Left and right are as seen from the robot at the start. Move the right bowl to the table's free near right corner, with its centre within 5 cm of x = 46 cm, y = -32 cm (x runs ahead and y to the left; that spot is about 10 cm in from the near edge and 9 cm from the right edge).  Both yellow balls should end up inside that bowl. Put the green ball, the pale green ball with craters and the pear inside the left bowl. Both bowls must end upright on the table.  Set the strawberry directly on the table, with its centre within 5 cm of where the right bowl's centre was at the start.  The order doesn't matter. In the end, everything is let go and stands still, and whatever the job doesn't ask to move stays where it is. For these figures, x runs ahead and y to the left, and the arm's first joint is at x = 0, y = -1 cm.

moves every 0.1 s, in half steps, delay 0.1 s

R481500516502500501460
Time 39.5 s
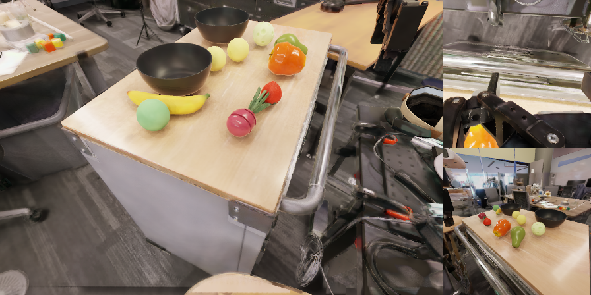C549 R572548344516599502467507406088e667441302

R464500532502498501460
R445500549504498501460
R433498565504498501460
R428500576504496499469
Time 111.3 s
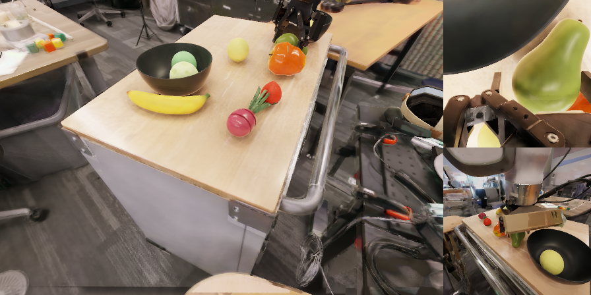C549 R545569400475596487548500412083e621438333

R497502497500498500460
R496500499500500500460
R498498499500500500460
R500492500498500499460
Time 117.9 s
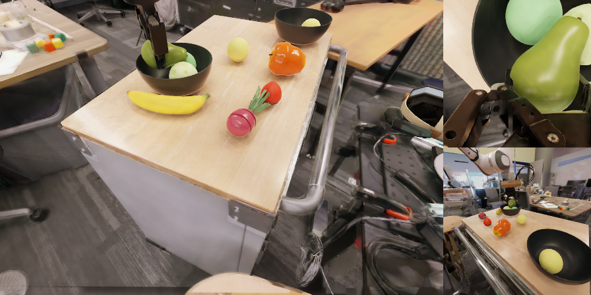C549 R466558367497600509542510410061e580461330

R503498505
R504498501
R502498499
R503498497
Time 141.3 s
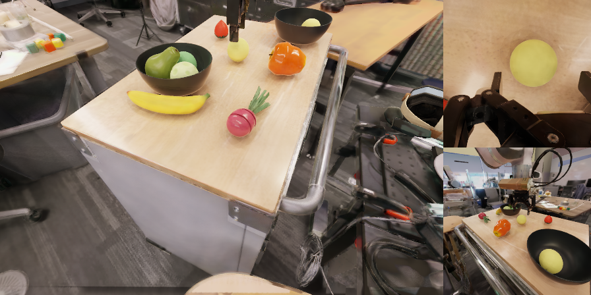C549 R512558397500600501474501403083e602445333

R502508501
R502512501
R502518501
R501522502
R501524502
R499526504
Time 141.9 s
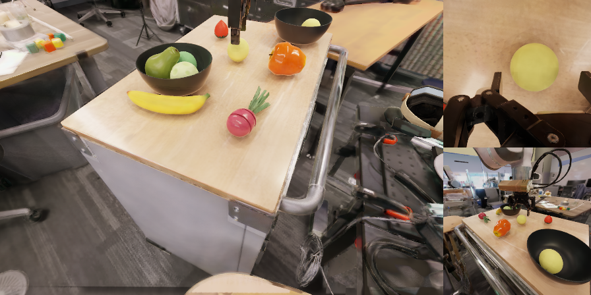C549 R513560397500600501474501404083e602445333

R498526506
R497528505
R496530507
R494532507
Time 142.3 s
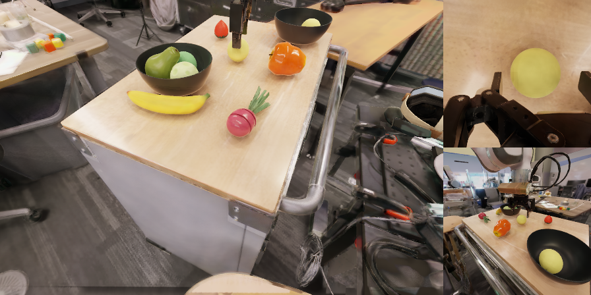C549 R514562397500600501474501404083e602445333

R494532507
R492532506
R492532506
R492532506
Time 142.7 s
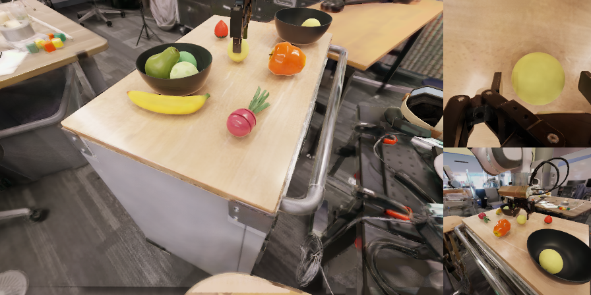C549 R515565397500600502474502404083e601446333

R491532504
R491532504
R491530504
R491524504
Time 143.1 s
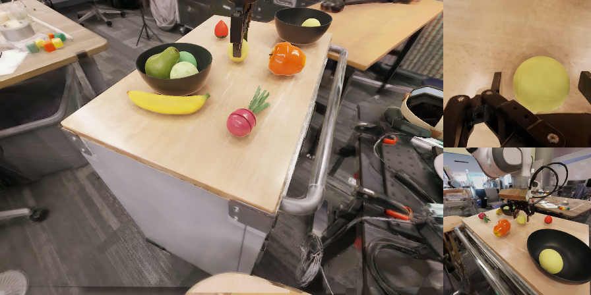C549 R515568397501600502474502404083e599447334

R489518503
R489512501496498501460
R489510501495498503460
R489508501495498503460
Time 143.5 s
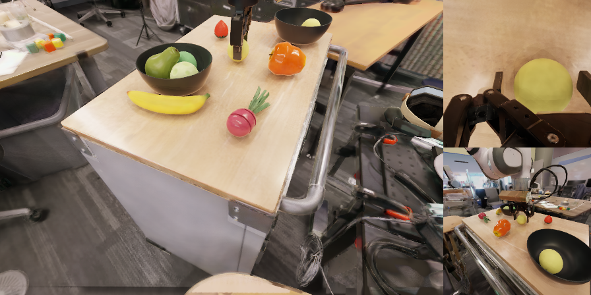C549 R515569397501600503474503404076e599447334

R489506501495498503460
R489500501496498501460
R489494501496498501460
R489492501496498501460
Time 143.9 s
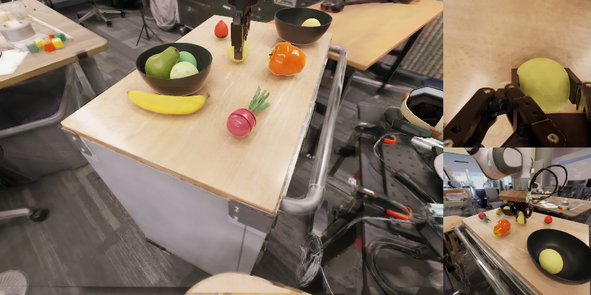C549 R515569397501600503474503404050e599447334

R489492501496498501460
R491494502494498500460
R492494500494498500490
R492496500494498500490
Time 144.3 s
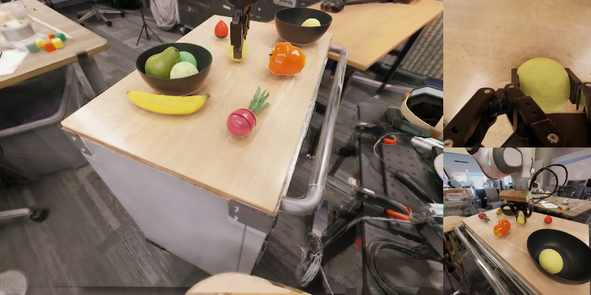C549 R514568398500600503474503404050e599447334

R494496498494498500490
R496500499
hold
R498504499
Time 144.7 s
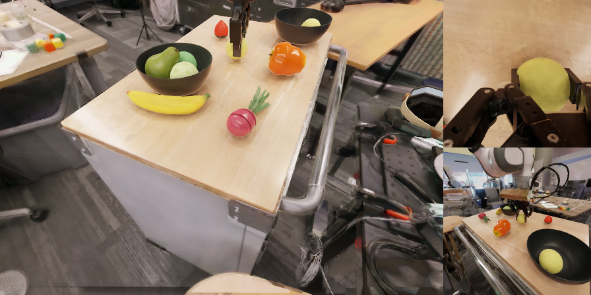C549 R514567398500600501474501403050e599447334

R498506499
R498504501
hold
hold
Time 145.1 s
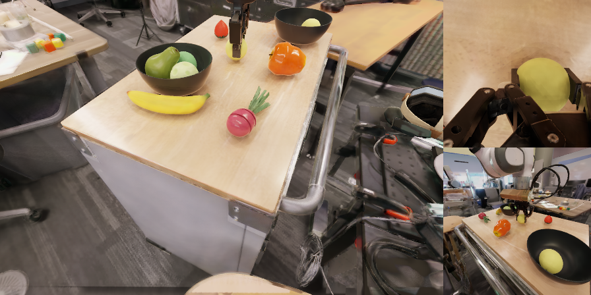C549 R513568397500600500474500403050e598447335

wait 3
R505476503
R509454506
R526436519
R544426530
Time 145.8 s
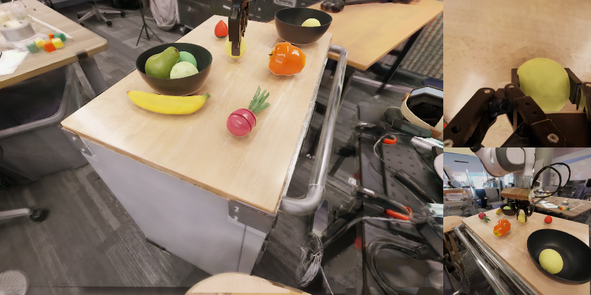C549 R513565399500600499474499403050e600447335

R563430544
R575438551
R583452553
R585462554
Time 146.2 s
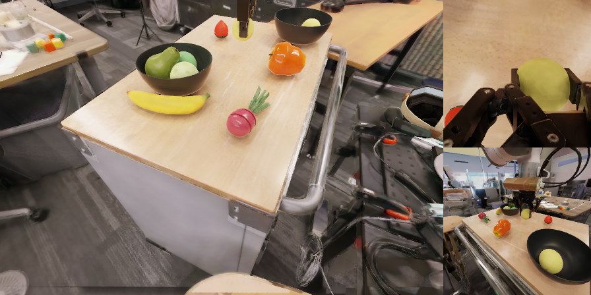C549 R520556406499600498473498404050e604445335

R588468551
R588472549
R589472547
R589470547
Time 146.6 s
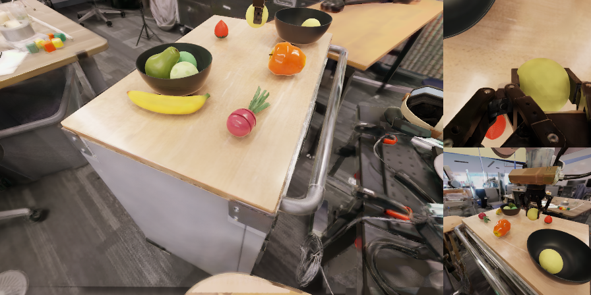C549 R529552415499600498473498404050e608443337

R589470547
R589470547
R589472547
R589472547
